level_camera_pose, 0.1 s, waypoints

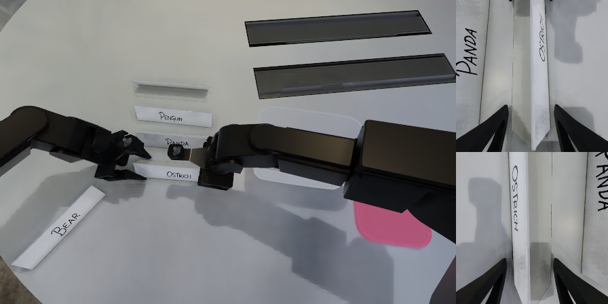R -36 545 173, -31 95 2, 10 1 100, 53. L -194 547 188, 58 81 -5, -9 0 -100, 52. Camera 562, 2 92 39, 100 -2 0
R491636293469595502510501600053 L451637297558581495491500400052

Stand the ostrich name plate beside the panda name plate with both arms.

R491635293469595503510500599056 L451637297559580494490500401056
